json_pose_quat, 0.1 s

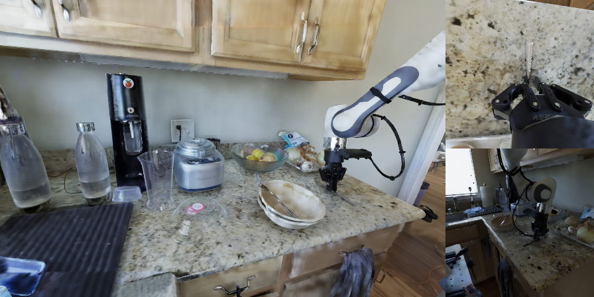R 532 -42 19, -22 5 -97, 5 100 4, 26. Camera 89 679 398, 87 -39 -31, -39 -92 5
{"arm": {"position": [0.532, -0.042, 0.019], "rotation": [0.110, -0.022, -0.993, -0.023], "gripper": 0.026}}

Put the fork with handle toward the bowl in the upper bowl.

{"arm": {"position": [0.531, -0.046, 0.013], "rotation": [0.099, -0.028, -0.995, -0.006]}}
